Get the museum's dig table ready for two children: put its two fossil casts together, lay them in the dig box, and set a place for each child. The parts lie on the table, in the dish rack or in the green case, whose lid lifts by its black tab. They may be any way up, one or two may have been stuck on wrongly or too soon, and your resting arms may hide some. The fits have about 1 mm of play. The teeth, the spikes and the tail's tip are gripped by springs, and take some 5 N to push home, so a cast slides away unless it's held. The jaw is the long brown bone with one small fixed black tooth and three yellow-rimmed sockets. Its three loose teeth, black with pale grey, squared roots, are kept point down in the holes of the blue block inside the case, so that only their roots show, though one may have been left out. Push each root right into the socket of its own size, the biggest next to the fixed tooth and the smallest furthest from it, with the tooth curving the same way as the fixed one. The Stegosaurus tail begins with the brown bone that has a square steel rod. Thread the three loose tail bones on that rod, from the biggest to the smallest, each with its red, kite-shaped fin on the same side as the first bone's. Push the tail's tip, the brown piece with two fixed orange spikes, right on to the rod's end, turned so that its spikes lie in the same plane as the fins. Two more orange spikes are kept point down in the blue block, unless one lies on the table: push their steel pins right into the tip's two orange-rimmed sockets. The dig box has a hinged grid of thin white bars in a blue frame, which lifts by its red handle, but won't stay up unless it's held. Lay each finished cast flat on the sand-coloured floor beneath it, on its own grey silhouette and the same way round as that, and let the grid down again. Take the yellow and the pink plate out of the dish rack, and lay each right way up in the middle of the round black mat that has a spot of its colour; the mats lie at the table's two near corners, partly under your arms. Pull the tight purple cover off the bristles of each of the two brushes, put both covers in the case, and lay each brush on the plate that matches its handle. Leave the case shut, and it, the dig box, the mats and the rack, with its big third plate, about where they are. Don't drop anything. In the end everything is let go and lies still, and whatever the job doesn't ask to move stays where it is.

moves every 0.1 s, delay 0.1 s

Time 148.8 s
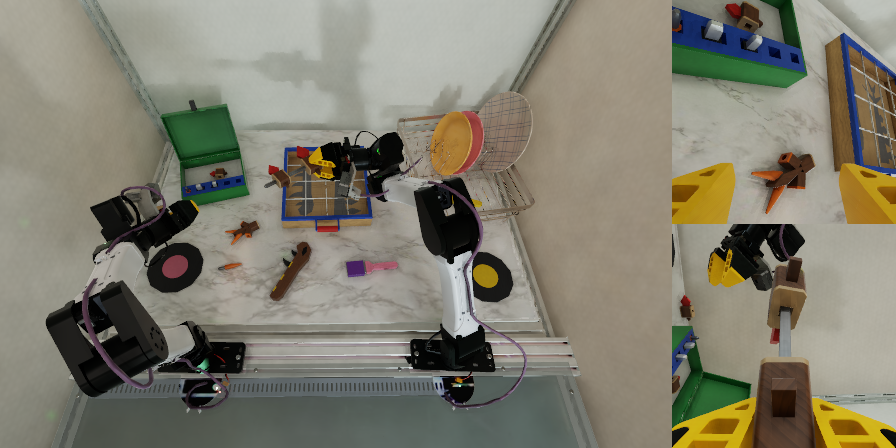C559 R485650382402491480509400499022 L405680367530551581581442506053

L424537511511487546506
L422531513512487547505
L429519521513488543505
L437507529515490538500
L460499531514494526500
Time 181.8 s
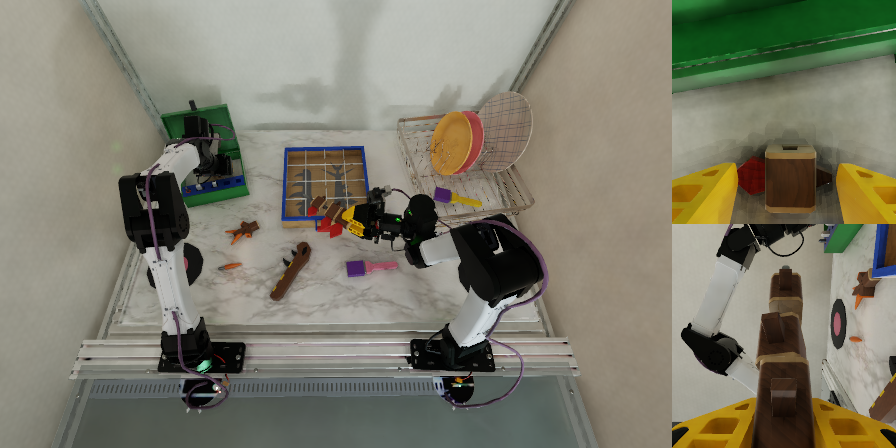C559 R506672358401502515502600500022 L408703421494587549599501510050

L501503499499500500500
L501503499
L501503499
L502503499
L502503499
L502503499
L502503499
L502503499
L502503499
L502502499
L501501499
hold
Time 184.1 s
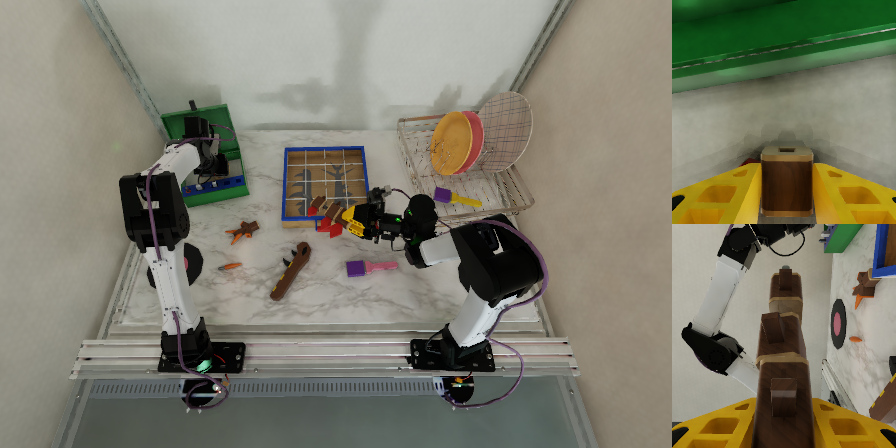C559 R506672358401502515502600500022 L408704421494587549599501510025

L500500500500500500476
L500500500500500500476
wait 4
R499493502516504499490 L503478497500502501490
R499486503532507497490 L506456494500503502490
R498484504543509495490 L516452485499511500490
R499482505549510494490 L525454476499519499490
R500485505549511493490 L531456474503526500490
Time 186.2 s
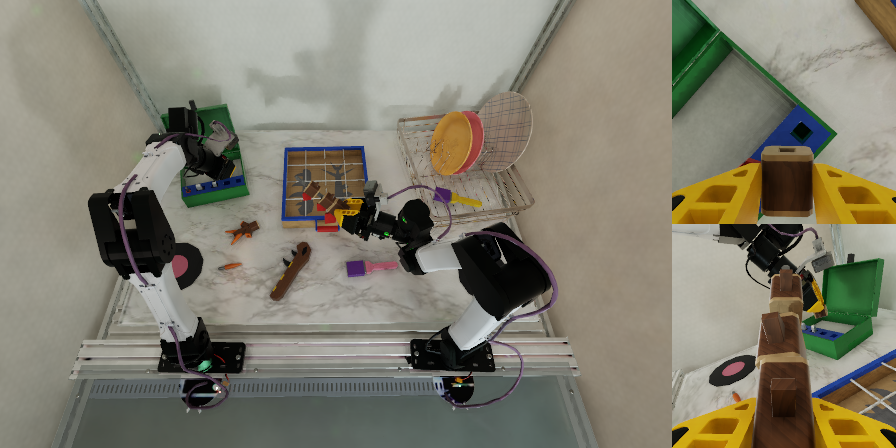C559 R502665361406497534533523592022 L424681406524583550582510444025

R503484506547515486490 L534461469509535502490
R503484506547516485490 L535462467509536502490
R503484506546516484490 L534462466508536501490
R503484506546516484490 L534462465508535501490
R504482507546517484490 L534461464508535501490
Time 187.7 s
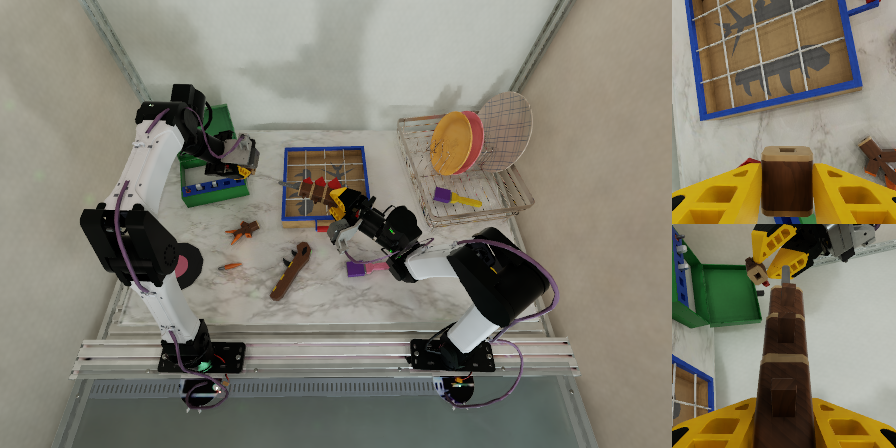C559 R498657364420487558519402504022 L450657385555580523485537408025

R502487512533518481490 L531496463496513501490
R502488511529517484490 L528496473498506499490
R503489510522514488490 L518496477498502499490
R503490509517511492490 L512494481
R503490508511508497490 L507490486501501499490
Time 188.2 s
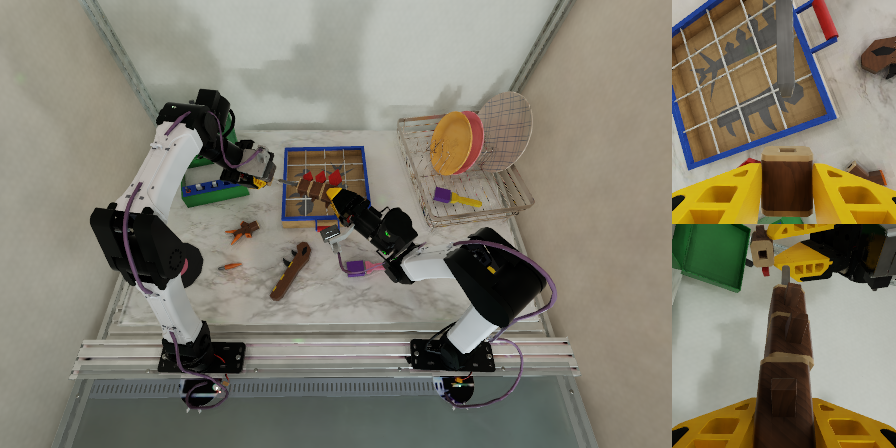C559 R497655366425484564495405470022 L460658378556582513471534411025

R503490507506506501490 L505489487
R501501504501503500490 L501492491
R500511502498500498490 L498494496501499499490
R500510501498500498490 L498493496
R500510501498501498490 L498493495
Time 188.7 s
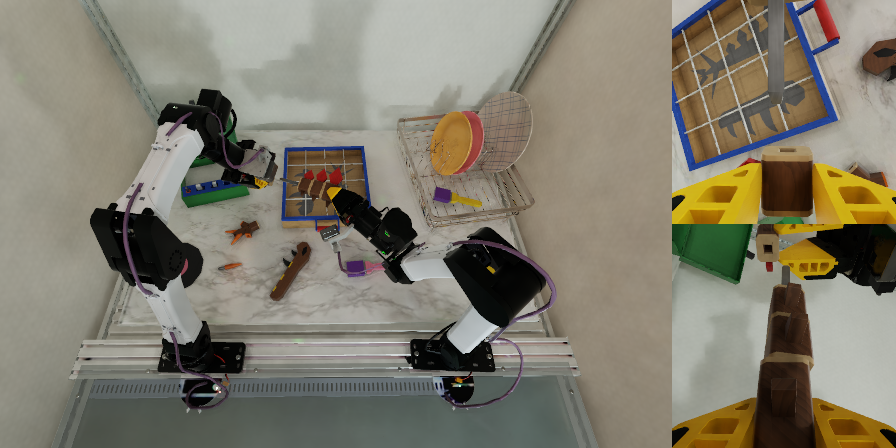C559 R497656366426484565491406466022 L460658378556582513471535411025

R501508502 L500493494
R501509502 L500493493
R501509502 L500493493
R501508502 L500493493
R501508502 L500493493
R501508502 L500493493
R501509502 L500494493
R501508502 L500494493
R501508502 L500495494
R501508501 L500496494
R500508501 L500497494
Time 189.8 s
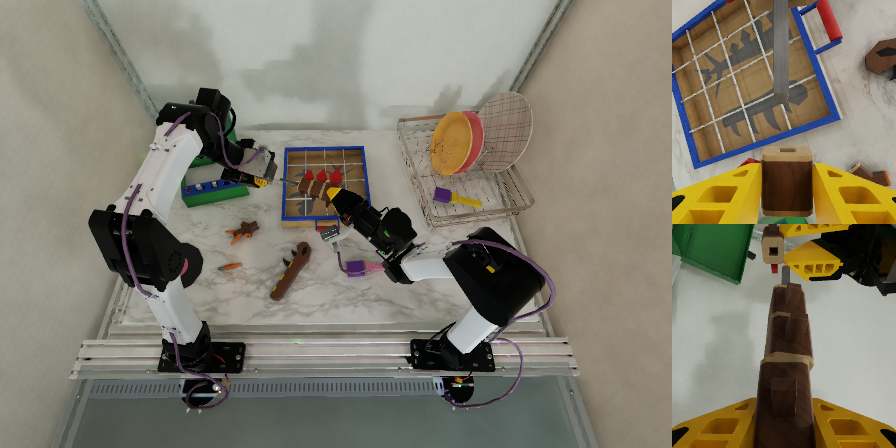C559 R497656366426484565490406466022 L460657378556581514471536411025

R500508501 L500497495
R500508501 L500497494
R500508501 L500497494
R500508501 L500497494
R500508501 L500497495
R501506501 L500497495
R501504500 L500498495
R501503500 L500498495
R501503500 L500498495
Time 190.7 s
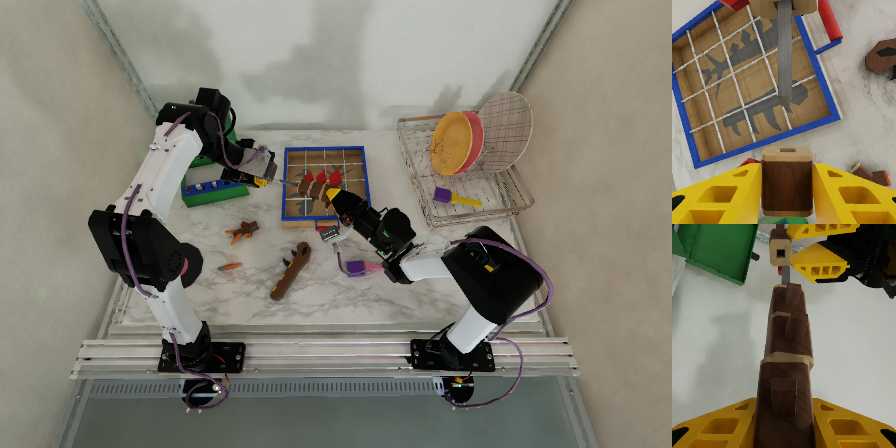C559 R497657366425485565490406467022 L460657378556581515471536411025

R501503500 L500498495
R501503500 L500498495
R501503500 L500499495
R501503500 L500500496
R501503501 L501501497
R501502501 L501501498
L501501498
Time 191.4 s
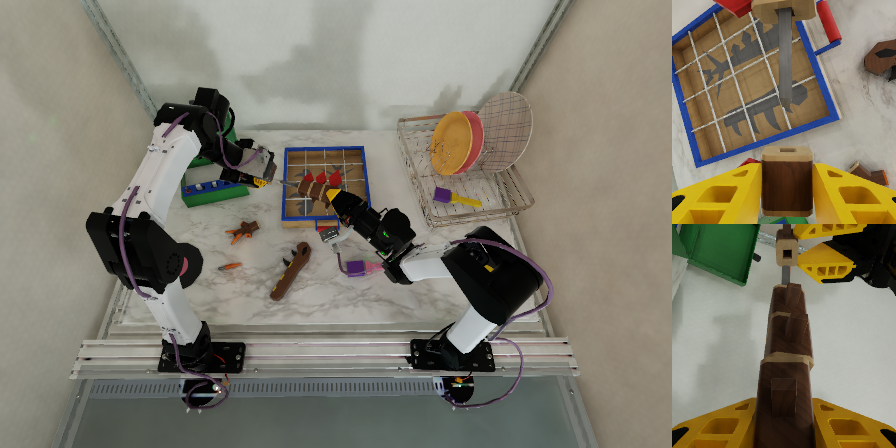C559 R497657366425486565489406467022 L460656377557581515471536411025

L501501498
L501501499
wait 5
L508501502500499501490
L515501505502498502490
L517503503501497502490
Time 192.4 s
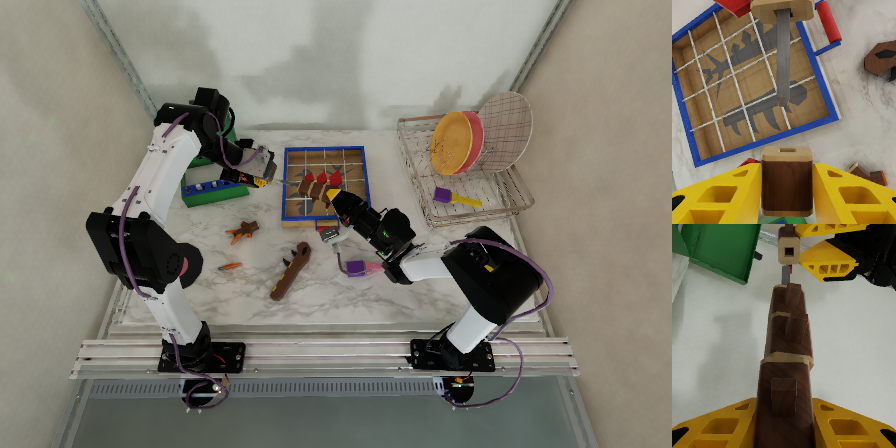C559 R497658366426486566489406468022 L460656377556581515472536411025

L519505500500497502490
L512504501501499503490
L505501503503500503490
L502499505504500502490
L502499506504499502490
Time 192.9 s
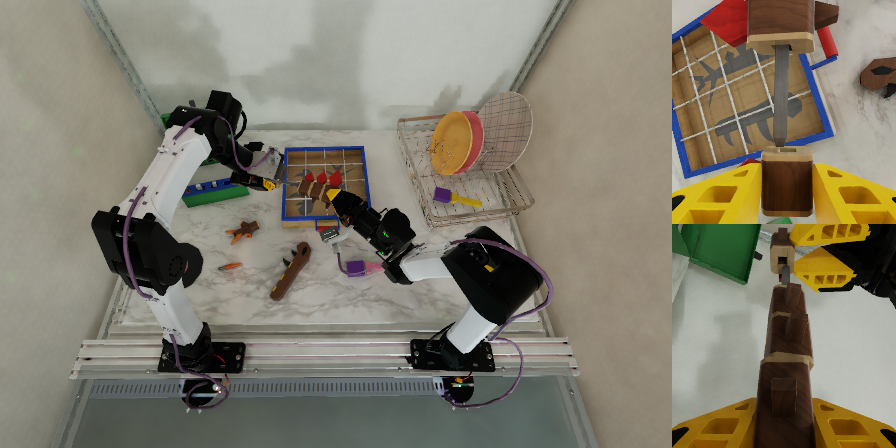C559 R497658366426486566489406468022 L465658376556582513473533409025

L500497504502499501490
L498496502501499500490
L498496501
L499496501
L500496501
L500496501
L500496501
L500496502
L500496501
L500496501
L500496502
L500496502
L500496501
L500496502
L500496502
L501493503
L501490504504500499490
L501490504504500499490
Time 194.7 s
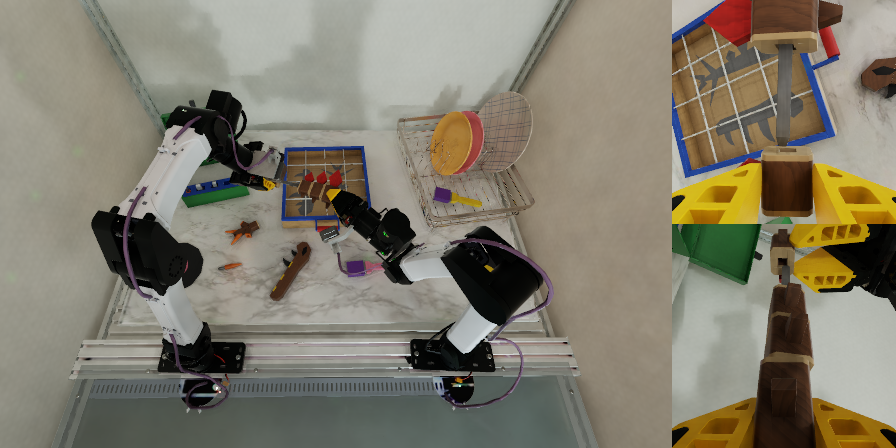C559 R497658366426486566489406468022 L465657376556582514474533409025

L501492503503501499490
L501493502
L501492502502500499490
L501495502
L500498501501500500490
L500498500
L500498500
L500498500
L500498500
L500498500
L500498500
L500498500
L500498500
L500498500
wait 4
L506500497500502500490
L512500494500504500490
L514500493500504500490
L515500492500505500490
L511500494500504500490
L508500496501503500490
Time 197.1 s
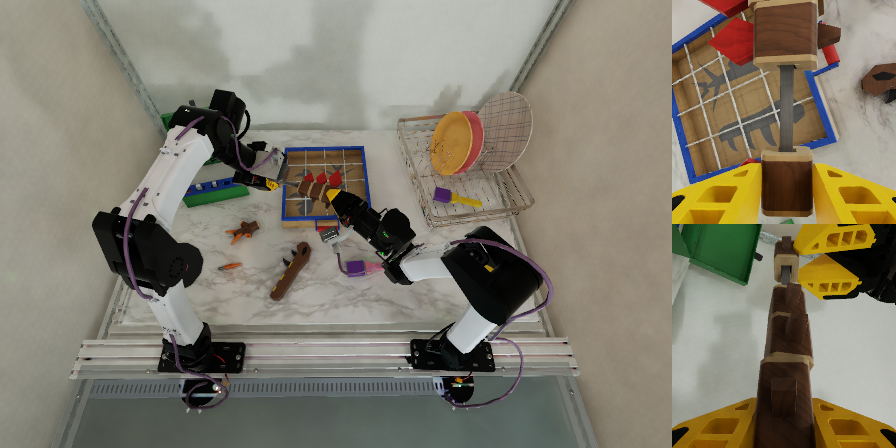C559 R497658366426487565489406468022 L468657375556581513472534410025

L506500497
L506500497500501500490
L502501498
L499501500500500500490
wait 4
L509499498502500501490
L517498497504500502490
L523497495504500502490
L527496494503500501490
L527497496
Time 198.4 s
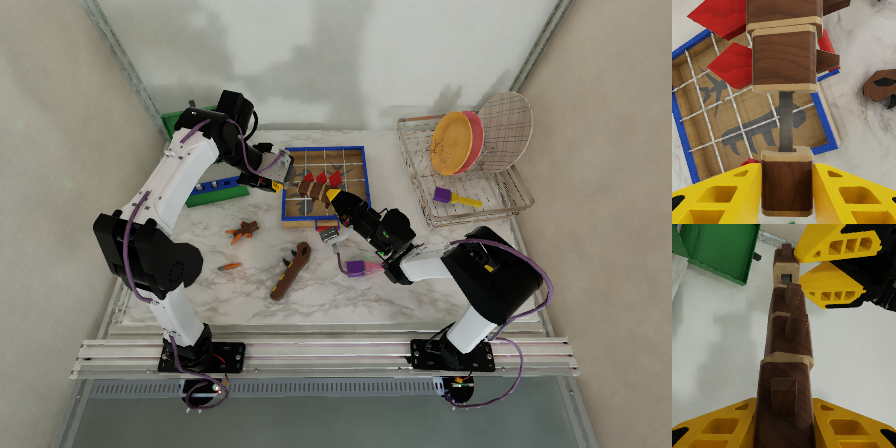C559 R497657366426486565489406467022 L472656374555582515471535411025

R501502501 L526497499
R501502501 L519498501503500500490
R501503501 L512498504504501500490
R500503501 L506498505504500500490
R500503500 L505498505503499499490
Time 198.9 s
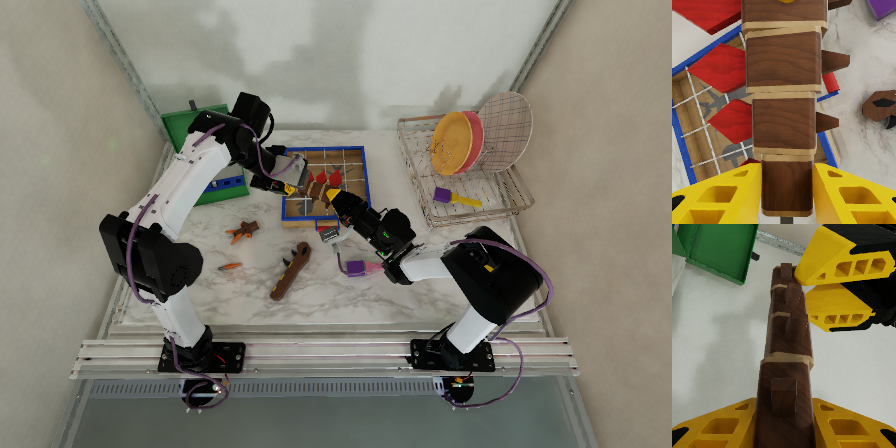C559 R497657366426485565490406467022 L478656372555583514470535411025

R500502500 L503501503500499499490
R501502501 L501504501497500499490
R501503501 L501504501497500499490
R501502501 L502504501
R500503500 L503504500
R500502500 L503504500
R500502500 L503503500
R501503501 L503504500
R501503501 L503504500
R501502501 L503503500
R500502500 L503504500
R500503500 L503504500
R500503500 L503504500
R501502501 L503503500
R501502501 L503504500
R501503501 L503503500498501499516
R500503500 L503503501498501499516
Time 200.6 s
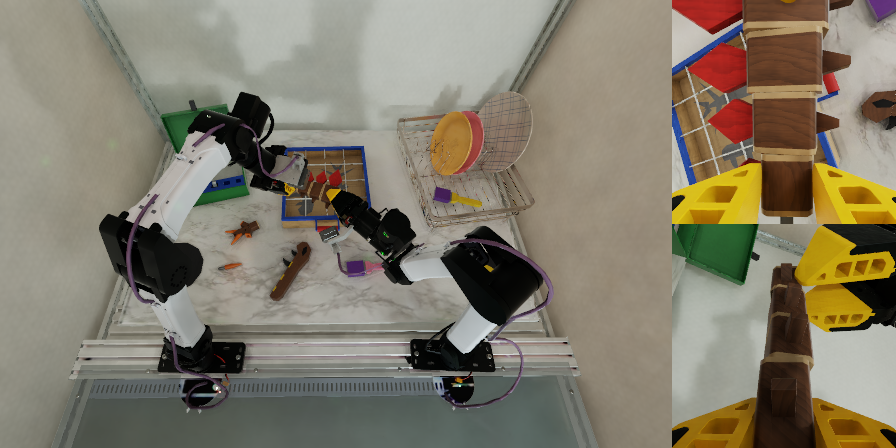C559 R497657366426485565490406467022 L478656372555583514471535411025

R500502500 L503503500498501499514
L502504501
L502504501
L502504501
L488489498499500500500
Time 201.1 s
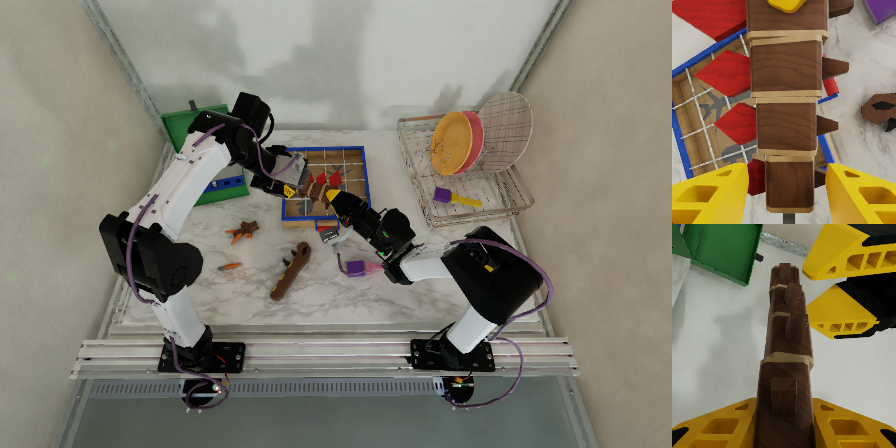C559 R497658366425487565489406468022 L478655372555582514471535411039

L474474495501500500500
L457478492499493503505
L446490488496488506505
L449517490493480507513
L453542498491474508511
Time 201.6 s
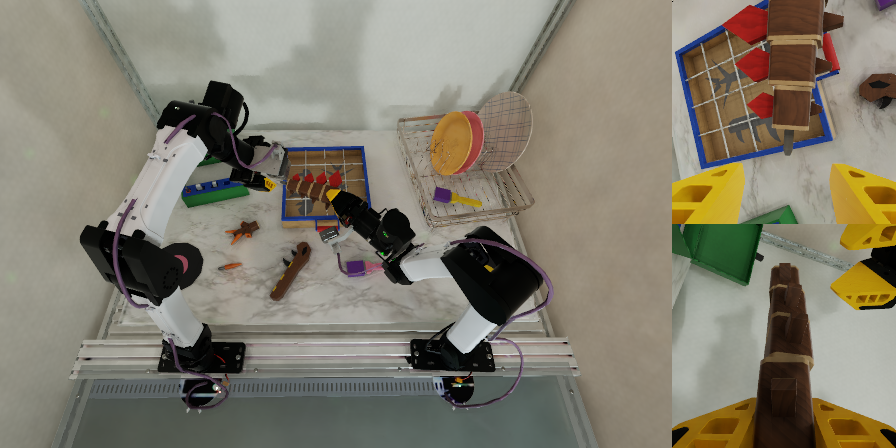C559 R497658366426487565489406468022 L466648371554582520480535409045

L455562503487468509516
L455565513488464510511
L454566516489462510516
L453566516489461511511
L452565514489461511516
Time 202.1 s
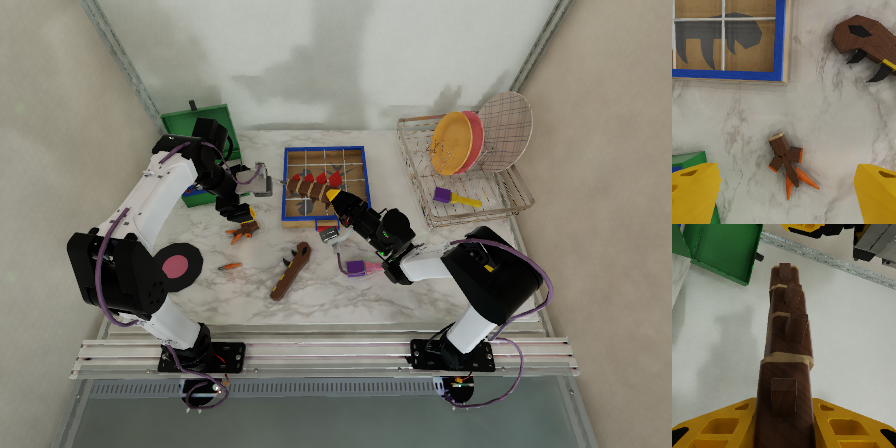C559 R497658366426487566489406468022 L448674366536592516518510402073

L452564512489461511511
L461563512491468510509
L471564512492475509500
L486555511496486507500
L496545511499493505500
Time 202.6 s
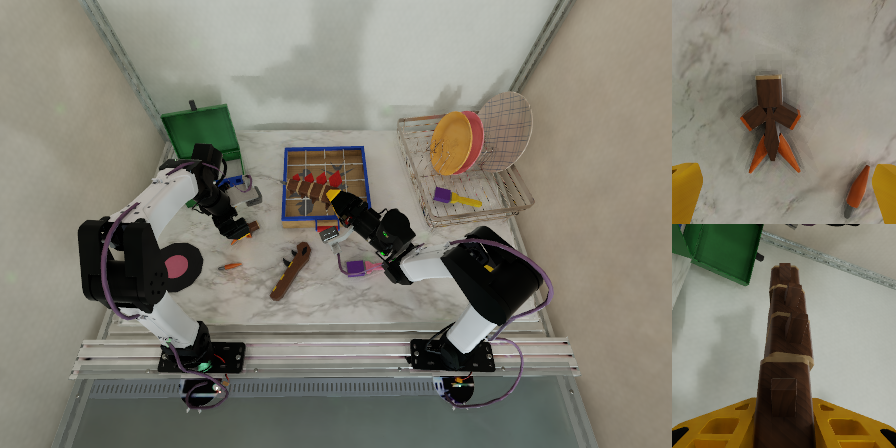C559 R497658366426487566489406468022 L437692367523596515550501413086

L499533510501497504500
L498527509501498504500
L498523506500500505500
L498520503499502505500
L498519501498501505500
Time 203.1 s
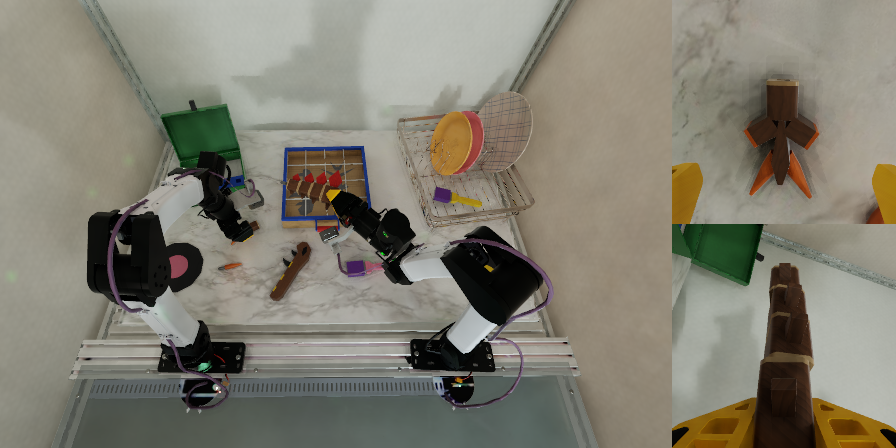C559 R497658366426487566489406468022 L436698370522596518553503416086

L497518500497500504500
L497518501496501502500
L497517503496501501500
L497516504496501501500
L499512504497501501500
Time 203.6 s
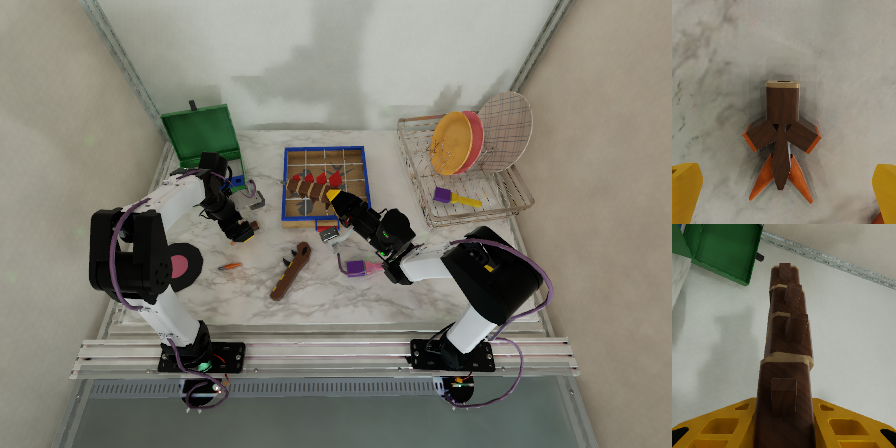C559 R497658366426487566489406468022 L436700370522596516553502415086

L499510504
L499509504
L499509504
L499509503
L499509503
L499509503
L499509503
L499509504
L499508503
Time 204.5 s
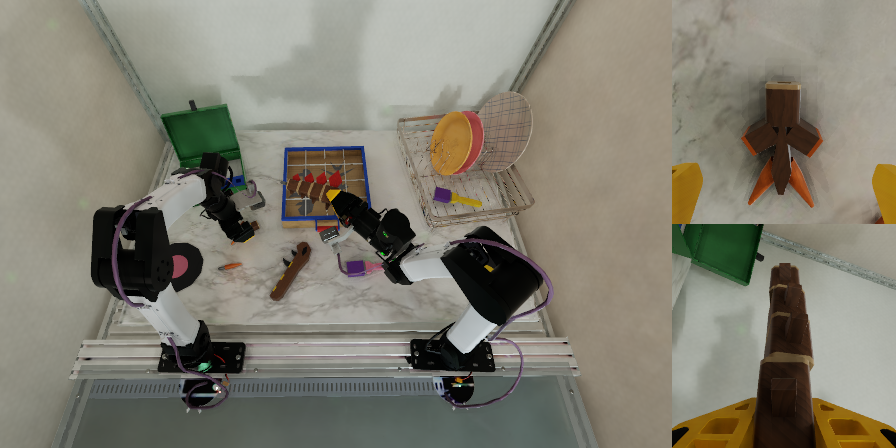C559 R497658366426487566489406468022 L436701370522596515553501415086

L499505502
L499502502
L499502502
L499502502
L499502502
L499502501
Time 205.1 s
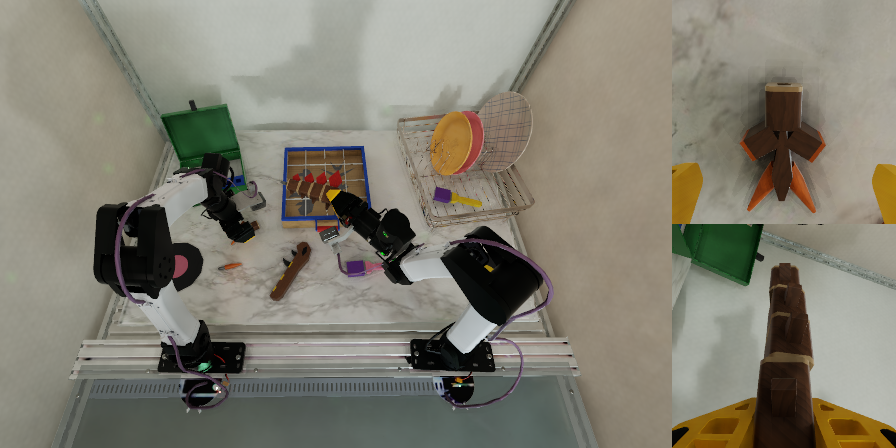C559 R497658366426487566489406468022 L436702370522597514553500415086

L499502501
hold
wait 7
L499513497499501500500
L499526492498502501500
L503531491497502501500
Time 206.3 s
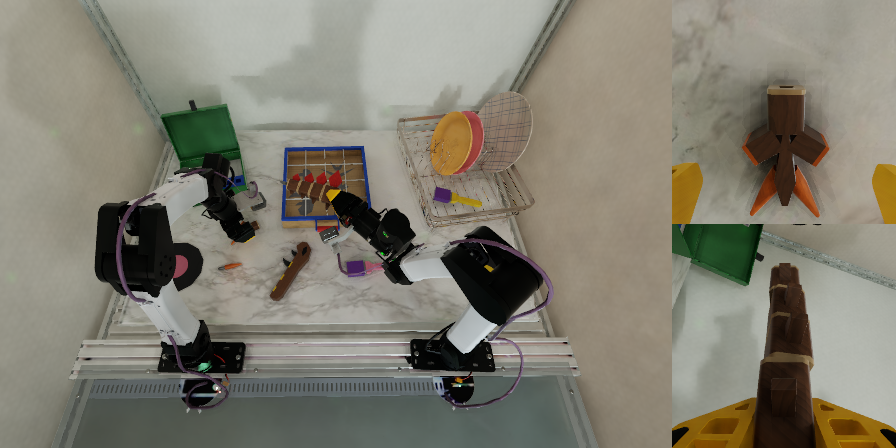C559 R497658366426487566489406468022 L436704371522597514552501415086

L506531489496502500500
L506525493498500500500
L506521496
L506516494
L505512493499501500500
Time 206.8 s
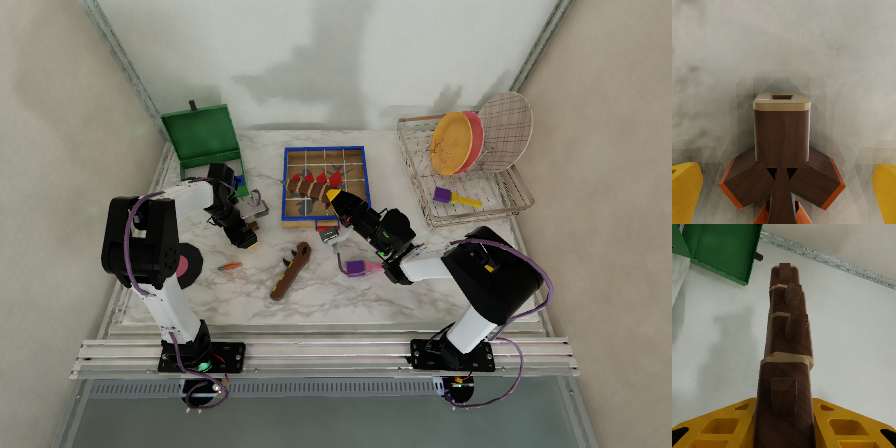C559 R497658366426487565489406468022 L437712371522597513551500414086

L505508492
L504507491497500500500
L502502496498499500500
L499498501500499500500
L499498501
L500498501
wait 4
L500499500500500500472
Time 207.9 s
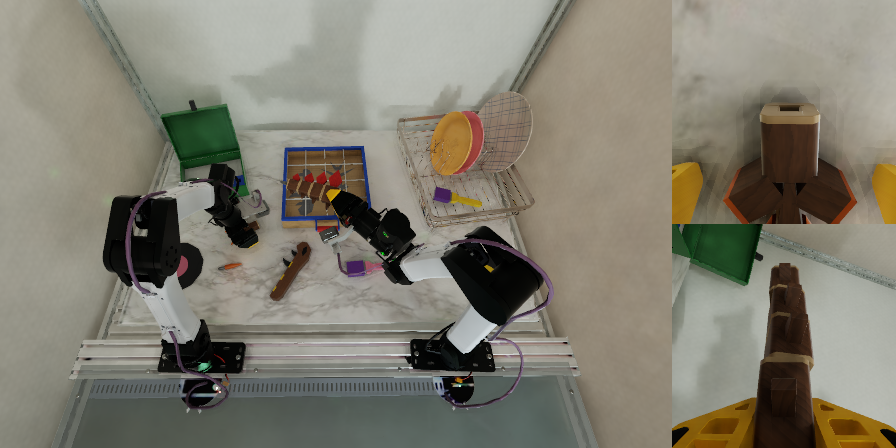C559 R497658366426487565489406468022 L437713372522597514551501414086

L500500500500500500472
L500500499500500500460
L500500499500500500460
L500500499500500500460
L500501499500500500460
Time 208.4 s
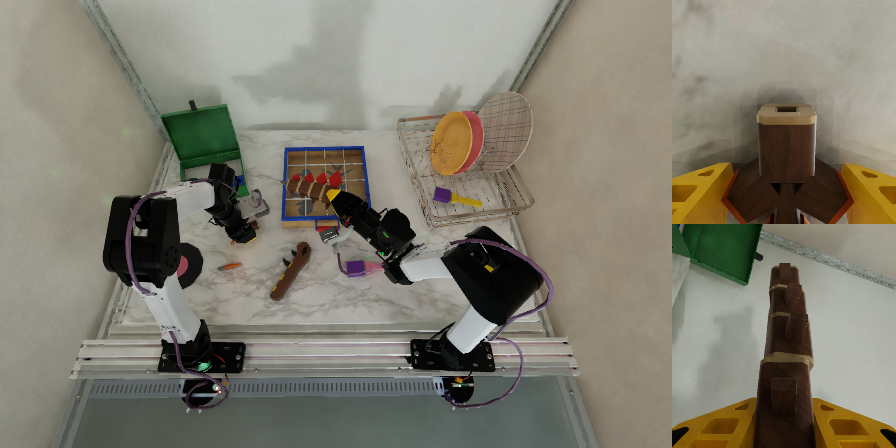C559 R497658366426487565489406468022 L437713372522597515551501414053

L500501499500500500460
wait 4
R503498495489500507490 L503482494499501500490
R505496490477500514490 L506463489498502500490
R507500490467500518490 L512450493503508499490
R505511491459498519490 L519441496509513498490
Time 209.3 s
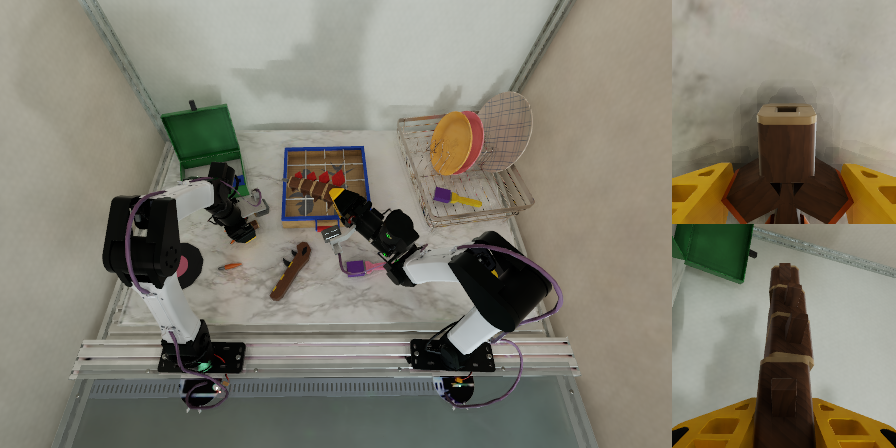C559 R499654364427485567497403474022 L437710372522597514551501414053

R505525496454497517490 L525451499514519498490
R505535499450495516490 L528465499516522497490
R504532500450495516490 L527473501517524498490
R502525499451494518490 L526473503518524498490
R503522497451495518490 L527470506521525498490
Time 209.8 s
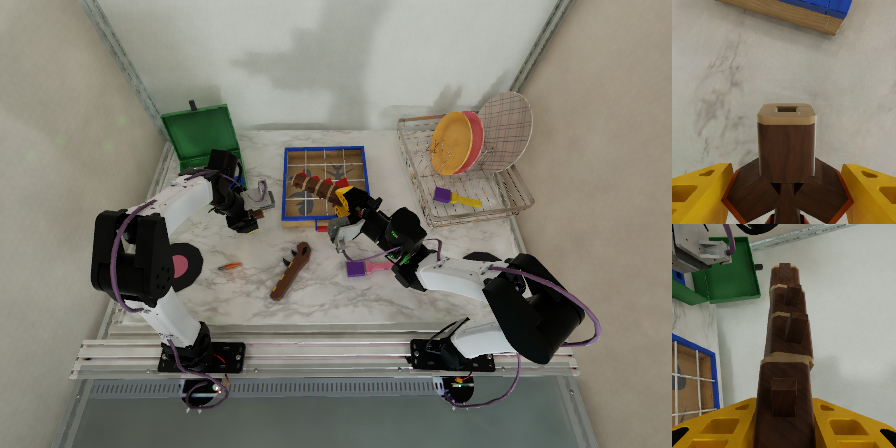C559 R503653362427497569525406523022 L445696374526593526529517406053

R502520496451494519490 L528468508522526498490
R501519494451494519490 L528467508523526498490
R501518493451493519490 L528467508523526498490
R500519491450493519490 L529461511525526498490
R500518490450493519490 L531454514527526498490
